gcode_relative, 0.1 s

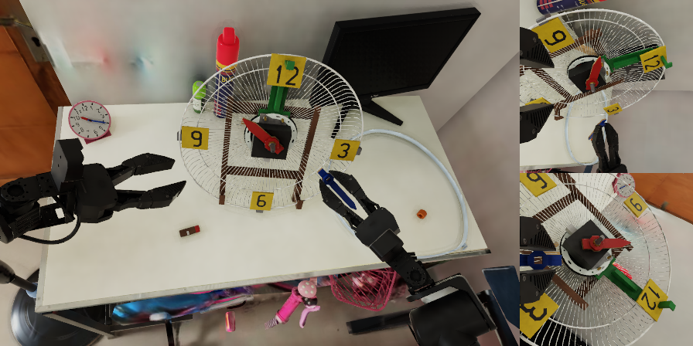R 471 -314 217, 89 42 -19, 46 -73 51, 23. L 476 16 280, 35 -86 -36, -93 -37 0, 45. Camera 158 -11 893, 44 -20 -87, -15 -98 14

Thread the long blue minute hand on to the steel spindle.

T1 G91 G1 X2.6 Y10.6 Z0.8 A-3.9 B-1.0 C0.9 S0.0
T2 G91 G1 X0.0 Y0.0 Z0.0 A0.0 B0.0 C0.0 S45.2
